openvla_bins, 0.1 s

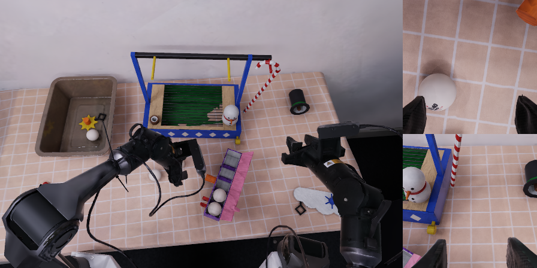R 245 16 654, -14 -42 90, 99 -11 10, 39. L -62 100 797, 24 36 90, 27 87 -42, 64. Camera 856, 2 -43 -90

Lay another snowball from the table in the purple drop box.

128 128 128 128 128 128 102 126 126 131 128 127 126 162
